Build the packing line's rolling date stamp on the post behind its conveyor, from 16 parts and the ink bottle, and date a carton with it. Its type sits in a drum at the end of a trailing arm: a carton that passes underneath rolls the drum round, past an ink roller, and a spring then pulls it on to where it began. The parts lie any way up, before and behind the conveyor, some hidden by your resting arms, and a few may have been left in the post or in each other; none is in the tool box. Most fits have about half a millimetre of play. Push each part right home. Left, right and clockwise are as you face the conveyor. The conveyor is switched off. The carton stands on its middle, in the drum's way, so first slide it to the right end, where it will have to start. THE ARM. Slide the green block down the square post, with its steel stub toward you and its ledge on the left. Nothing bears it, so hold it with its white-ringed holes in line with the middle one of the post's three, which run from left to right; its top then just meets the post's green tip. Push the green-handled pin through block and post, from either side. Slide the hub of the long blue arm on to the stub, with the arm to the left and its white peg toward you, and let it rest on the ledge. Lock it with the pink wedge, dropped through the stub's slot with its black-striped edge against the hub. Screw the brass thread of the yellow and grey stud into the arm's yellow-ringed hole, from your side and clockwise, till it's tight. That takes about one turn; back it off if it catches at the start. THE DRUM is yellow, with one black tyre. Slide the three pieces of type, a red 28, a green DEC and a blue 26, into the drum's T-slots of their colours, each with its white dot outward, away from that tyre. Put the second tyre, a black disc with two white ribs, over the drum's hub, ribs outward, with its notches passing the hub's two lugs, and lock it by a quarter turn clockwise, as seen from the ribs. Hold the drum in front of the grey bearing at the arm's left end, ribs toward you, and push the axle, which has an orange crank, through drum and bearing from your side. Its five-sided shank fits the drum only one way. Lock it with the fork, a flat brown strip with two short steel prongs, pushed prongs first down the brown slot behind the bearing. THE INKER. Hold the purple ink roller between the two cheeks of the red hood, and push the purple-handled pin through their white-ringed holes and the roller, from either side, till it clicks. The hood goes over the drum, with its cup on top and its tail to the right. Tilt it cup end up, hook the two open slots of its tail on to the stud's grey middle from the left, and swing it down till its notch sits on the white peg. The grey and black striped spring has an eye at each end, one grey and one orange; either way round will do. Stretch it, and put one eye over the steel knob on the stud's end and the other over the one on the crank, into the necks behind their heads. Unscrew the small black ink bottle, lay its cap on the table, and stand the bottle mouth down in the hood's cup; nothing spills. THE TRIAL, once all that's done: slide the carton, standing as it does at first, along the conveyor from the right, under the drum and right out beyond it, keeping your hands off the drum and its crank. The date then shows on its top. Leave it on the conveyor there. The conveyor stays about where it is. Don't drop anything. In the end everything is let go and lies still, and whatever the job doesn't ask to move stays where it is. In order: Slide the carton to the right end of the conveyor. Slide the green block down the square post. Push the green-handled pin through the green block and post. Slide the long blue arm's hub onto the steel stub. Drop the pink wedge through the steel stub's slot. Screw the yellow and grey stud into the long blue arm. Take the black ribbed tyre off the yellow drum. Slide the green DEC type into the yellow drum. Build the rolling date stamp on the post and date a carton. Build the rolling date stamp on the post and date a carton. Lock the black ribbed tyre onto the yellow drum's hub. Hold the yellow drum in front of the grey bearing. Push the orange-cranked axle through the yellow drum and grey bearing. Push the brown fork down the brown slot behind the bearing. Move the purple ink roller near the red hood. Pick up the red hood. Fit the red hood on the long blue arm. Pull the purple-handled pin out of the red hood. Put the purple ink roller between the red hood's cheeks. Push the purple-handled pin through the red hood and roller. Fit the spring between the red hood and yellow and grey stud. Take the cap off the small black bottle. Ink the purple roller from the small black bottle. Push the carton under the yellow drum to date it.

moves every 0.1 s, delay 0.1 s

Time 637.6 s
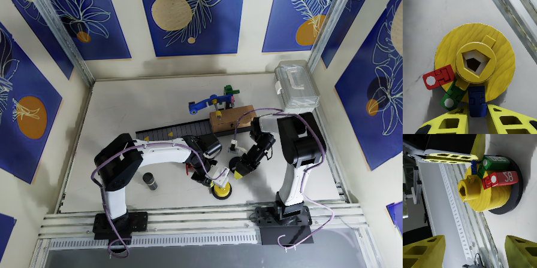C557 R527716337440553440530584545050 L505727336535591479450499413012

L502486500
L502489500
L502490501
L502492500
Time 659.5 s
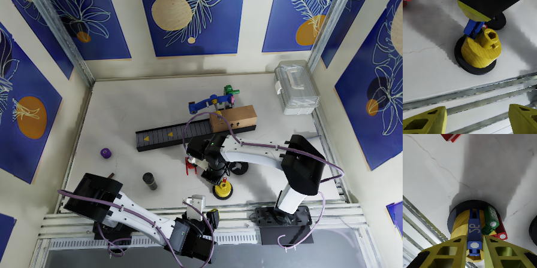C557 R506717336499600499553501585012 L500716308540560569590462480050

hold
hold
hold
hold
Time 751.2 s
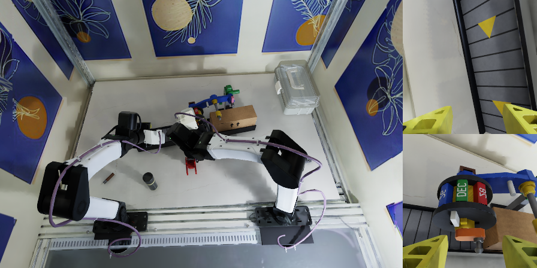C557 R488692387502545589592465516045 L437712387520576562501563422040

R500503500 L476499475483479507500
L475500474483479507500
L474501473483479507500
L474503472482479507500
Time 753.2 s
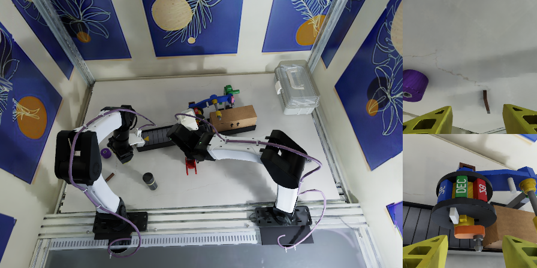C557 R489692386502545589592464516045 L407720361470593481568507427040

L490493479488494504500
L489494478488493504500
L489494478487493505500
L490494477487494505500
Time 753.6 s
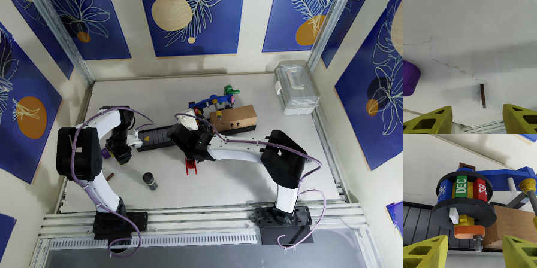C557 R489692386502545589592464516045 L404721359470592474572505431040

L491493479487494505500
L493492481489496504500
L495491482491498503500
L496491483492499502500
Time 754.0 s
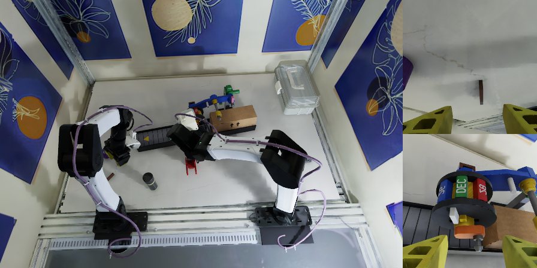C557 R489692386502545589592464516045 L403722357469590468576503435040

L497491484492499502500
L497491484492500502500
L497491484492500502500
L498492486493500502500
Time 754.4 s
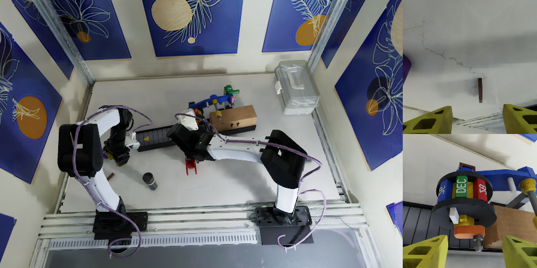C557 R489692386502545589592464516045 L402721356469589467576502436040

L498493489494500501500
L499495492496500501500
L500497496
L500499498
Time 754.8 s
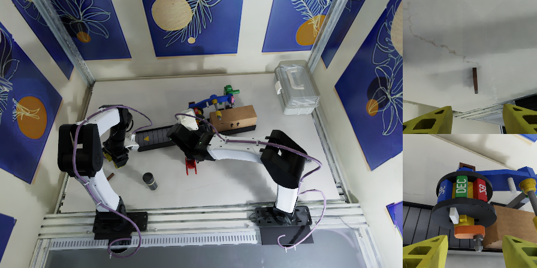C557 R489692386502545589592464516045 L402720353468587462576500436040

hold
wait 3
L496511497500498500500
L493520494500496501500
L492522493500496501500
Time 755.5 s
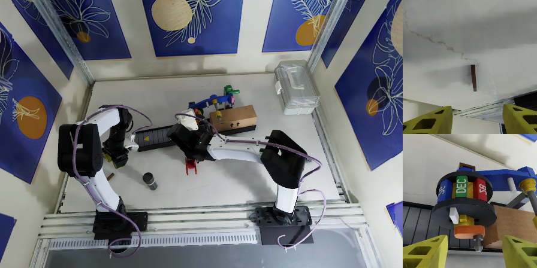C557 R489692386502545589592464516045 L401719353468586461577499436040

L492526493500497501500
L493525496502498501500
L494524497503498500500
L494523498503499500500
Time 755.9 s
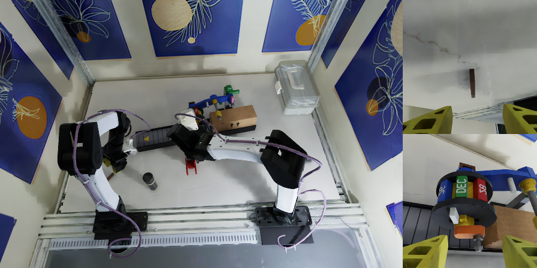C557 R489692386502545589592464516045 L399724349469585457579498439040

L496518500503499500500
L497517501
L497516500
L496517497
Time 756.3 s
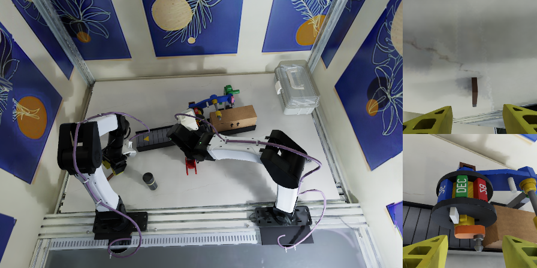C557 R489693386502545589592464516045 L398727349469585458580499440040

L496517496
L496517497
L497514499
L498512500
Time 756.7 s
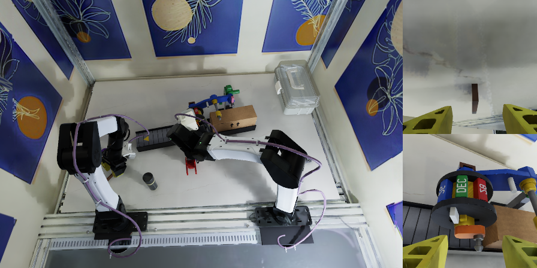C557 R489693386502545589592464516045 L397730348469585457581500441040

L498510501
L499509500
L499509499
L499509499
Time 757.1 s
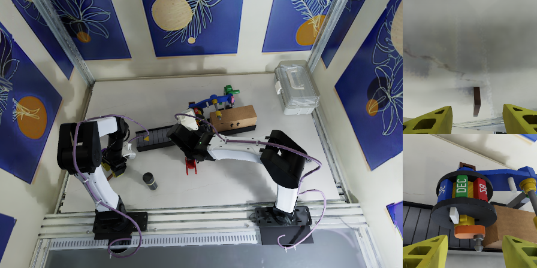C557 R489693386502545589592464516045 L397730348469585458581500441040

L499507499
L499505501
L500502501
hold
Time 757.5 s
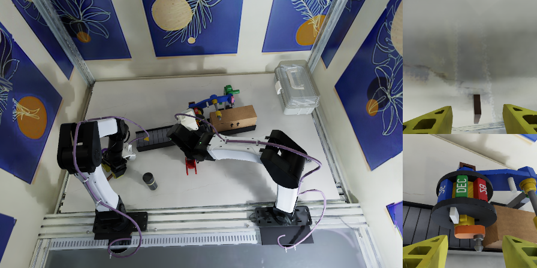C557 R489693386502545589592464516045 L397732348469586459580500440040

hold
hold
hold
hold
L500499500500500500460
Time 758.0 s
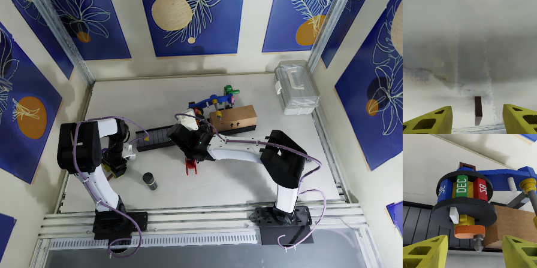C557 R489693386502545589592464516045 L397733348469586459580500440040

L500499500500500500460
L500499500500500500483
hold
hold
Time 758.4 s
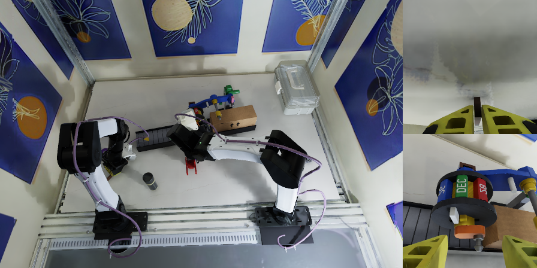C557 R489693386502545589592464516045 L397733348469586459580500440004

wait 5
R494495491501502498505 L500488500
R488490483502504496505 L500476500
R484485478503505494500 L510469508503502495497
R486480479504506495500 L520463518507504491497
R496481484504507495500 L525466520508505488497
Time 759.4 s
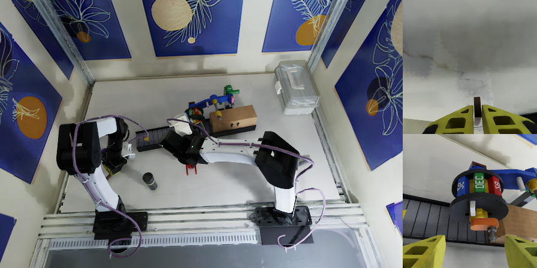C557 R483692381503544590590460517049 L397729349469586460580500439004

R505487492504507496500 L533470521508506484497
R509491497503506497500 L538473520507506481497
R509493500502505498500 L536476520507505481497
R505493501502504499500 L539474522509505480497
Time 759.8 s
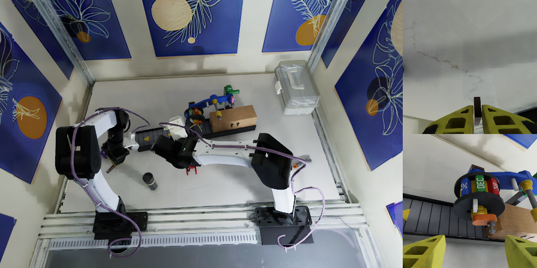C557 R482689378508542590589457512049 L403722356476592469575498434004

R503493501501503500500 L541473523510506479497
R502492501 L539473522510505480497
R502492501 L541472523511506479497
R502495501 L543471524511506478497
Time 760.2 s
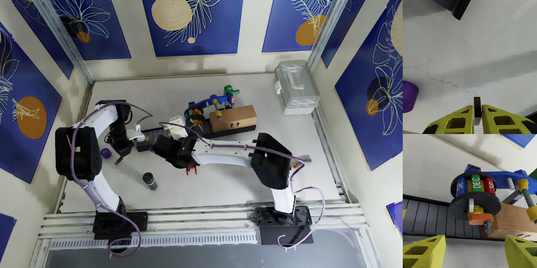C557 R482688378510541590589456510049 L412717364488597478571492430004

R502498500 L541472522510506480497
R501499500 L543469525511507479497
L544469525512507478497
L541471523511506479497
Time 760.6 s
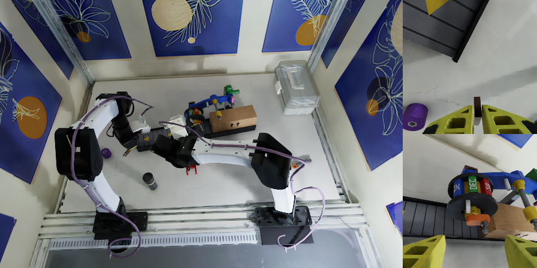C557 R483688378511541591589456509050 L421712371501599487565489425004

L543471524511507478497
L545470527512507477497
L543471526511507478497
L545472527511508477497
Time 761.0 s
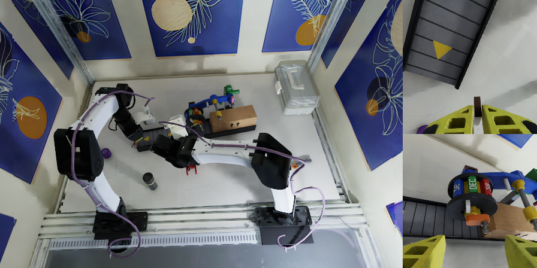C557 R483688378511541591589456509050 L429706377516599496559487420004

L546473529511508477497
L544476529511508478497
L546475531512508477497
L548473534513508476497
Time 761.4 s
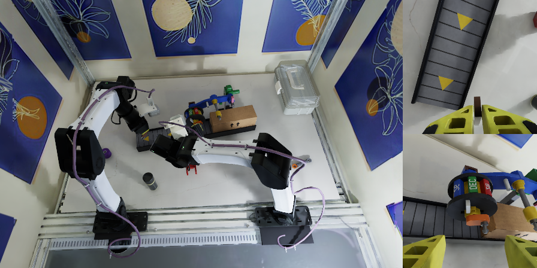C557 R483688378511541591589456509050 L438700383530595501552485416004

L546473535514508477497
L547471537515508476497
L548469538516509475497
L546469536515508476497
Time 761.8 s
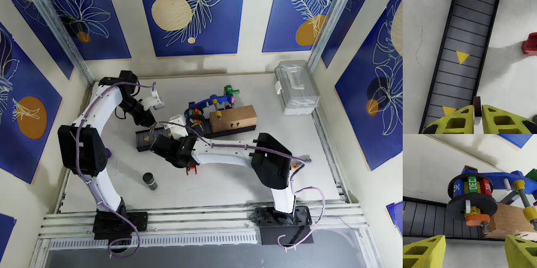C557 R483688378511541591589456509050 L447696390543590506545484412004

L547467537516509475497
L549465537516510475497
L546466535516509476497
L548464535517510475497
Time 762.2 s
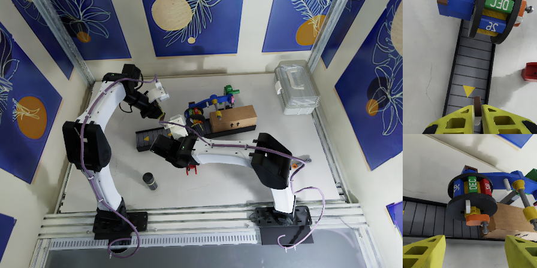C557 R483688378511541591589456509050 L456691398557581511538485409004

L548462534517510474497
L545462533516509475497
L546461534516510474497
L545460531515510475497
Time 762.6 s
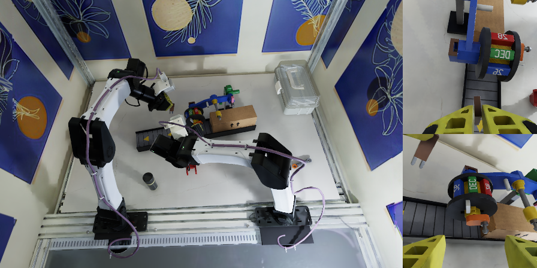C557 R483688378511541591589456509050 L465686405569571515530490405004

L544460530515510475497
L535466521512508480497
L531473518511507481497
L529478517510507482497
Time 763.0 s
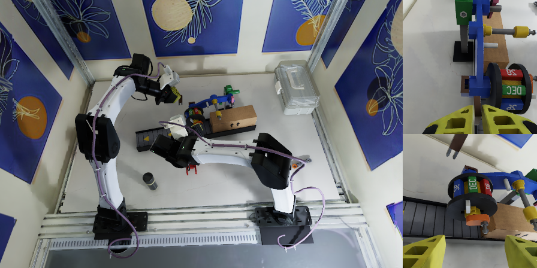C557 R483688378511541591589456509050 L473682412578560516524494403004

L529482518510507483497
L526485514508507485497
L522488510507506487497
L517488507507505488497
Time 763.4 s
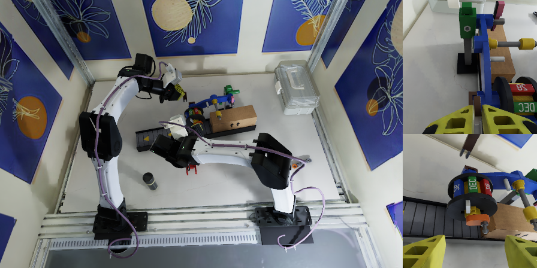C557 R483688378511541591589456509050 L477682416583554517522497402004

L515491505506505489497
L514495502505505491497
L514494502504504491497
L514494502504504491497
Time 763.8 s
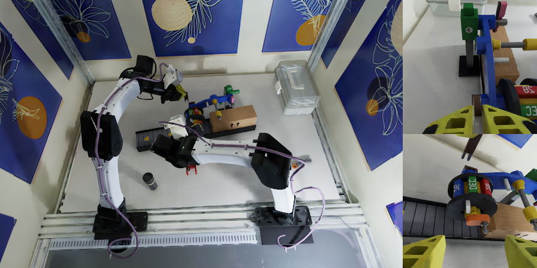C557 R483688378511541591589456509050 L477684417584552517521498402004

L514491502504504491497
L514487502505505491497
L513485502505505491497
L513486501505505491497
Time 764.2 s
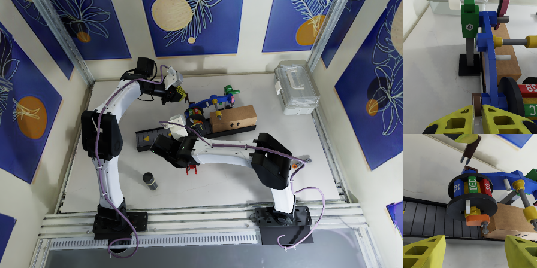C557 R483688378511541591589456509050 L478685417584552518522498402004

L513486501504505492497
L513486501504505492497
L512487501504504492497
L509489502504503494497
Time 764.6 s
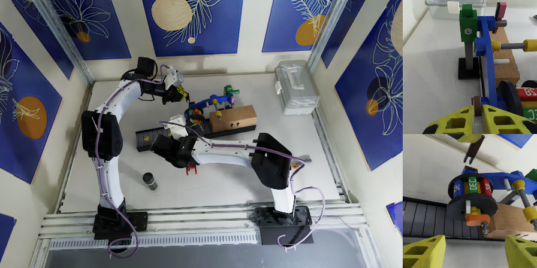C557 R483688378511541591590456509050 L479684417586549517520499402004

L505493502503502496497
L502497501
hold
hold
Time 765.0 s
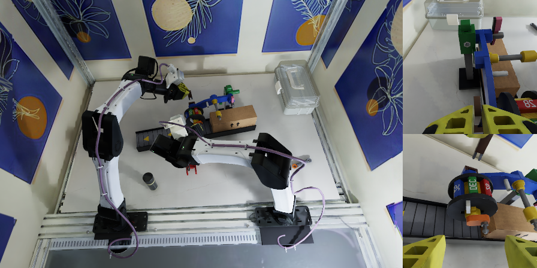C557 R483688378511541591590456509050 L481681417588544516517501402004

L499502501
L499502501
hold
hold
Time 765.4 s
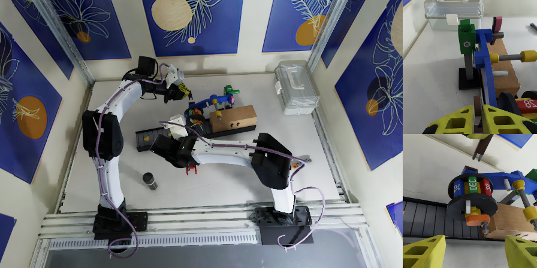C557 R483688378511541591590456509050 L481682417588544516517501401004

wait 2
L500502499499499501497
L501504498499498501497
L501506497499497502497
L502508495499496502497
L501507497500496502497
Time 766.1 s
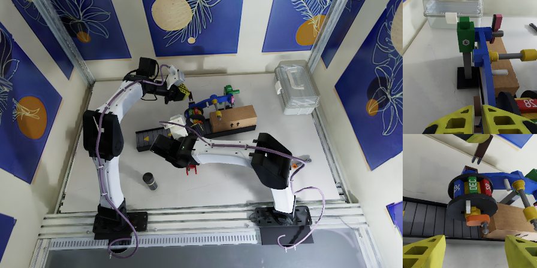C557 R483688378511541591590456509050 L482684417588545515518499402004

L500502500502496502497
L498498500503497502497
L498496499503497502497
L498495499503498502497
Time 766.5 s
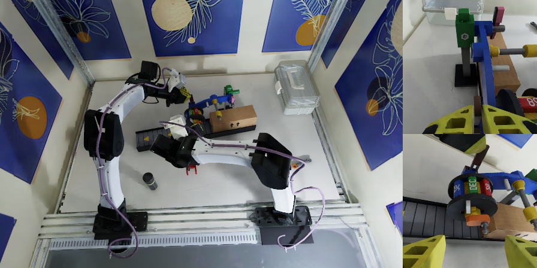C557 R483688378511541591590456509050 L482687417588545516519497402004

L498494498502498502497
L498494498502498502497
L498494498502498502497
L498494498502498502497
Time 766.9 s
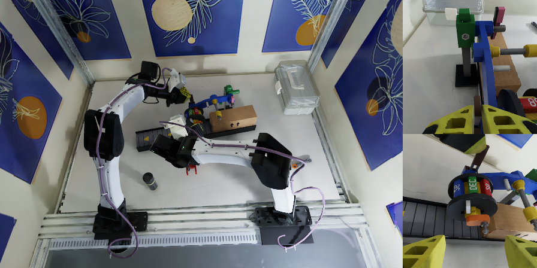C557 R483688378511541591590456509050 L482687417588545516519498402004

L498495498502498502497
L498495499
L499494499
L499494499
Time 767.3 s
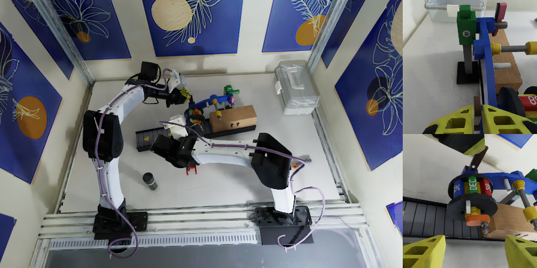C557 R483688378511541591590456509050 L482687416587547518521499402004

L499495499
L500497499
hold
hold
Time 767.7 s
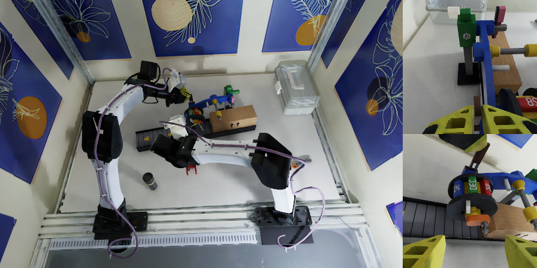C557 R483688378511541591590456509050 L482686416587546519521500402004

hold
L500501500
L500503500
L500503500
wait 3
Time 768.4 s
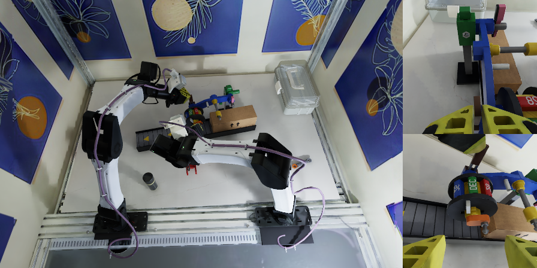C557 R483688378511541591590456509050 L482687416587546519521500402004

hold
L501501501
hold
L501501501
L501502501
L501504501
L501506501
L501508500
L501509500
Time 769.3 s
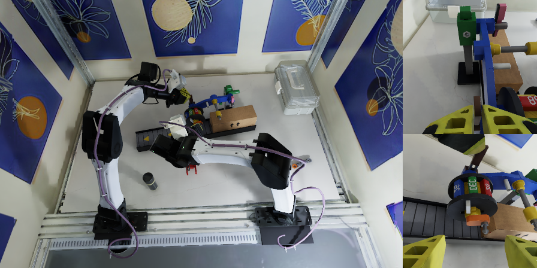C557 R483688378511541591590456509050 L482687416587546519521501402004

L501508500
L501506501
L501505500
L501505500
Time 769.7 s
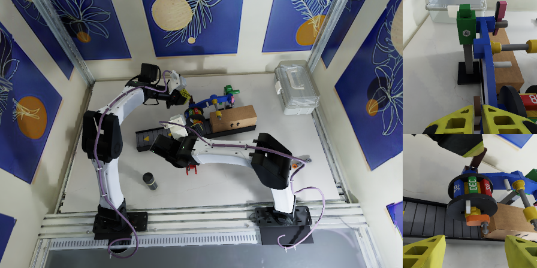C557 R483688378511541591590456509050 L482688416587546519521501402004

L501505500
L501505500
L500504500
L500504500
L501504500
L500504500
L500504500
L501504500
L501504500
L500504500
L500504500
L500504500
L501504500
L500503500
L500503500
L500502500
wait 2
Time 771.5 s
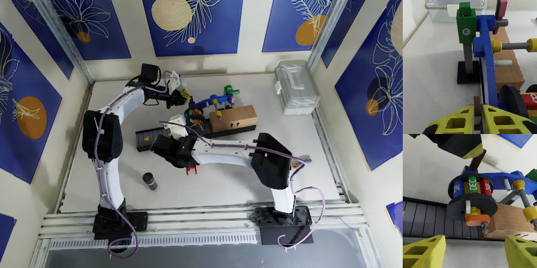C557 R483688378511541591590456509050 L482689416587546519521500402004

hold
L500504500499500500509
L501508500
L501511500
L501513501
L500516500498500501500
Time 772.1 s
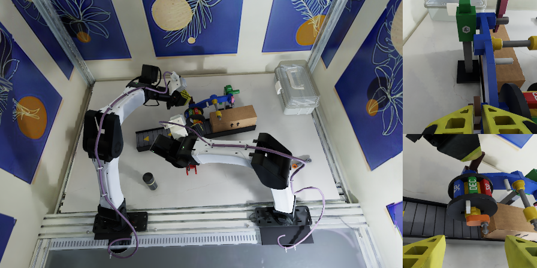C557 R483688378511541591590456509050 L482690416587546518521500402005

L499521499496499503500
L498527498494498505500
L497532497493497506500
L497531497493497506500
